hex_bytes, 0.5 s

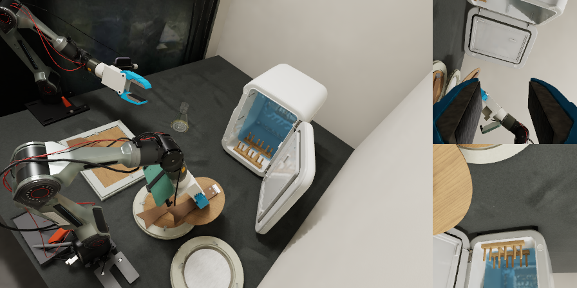R 144 724 468, 48 84 23, -52 7 85, 37. L -110 629 824, 90 -1 -44, 12 -96 25, 49. Camera 863, 19 69 70, 96 -27 0

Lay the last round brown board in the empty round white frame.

8F75B689E866967749DEA7EB8017CA7F58126BBAFC
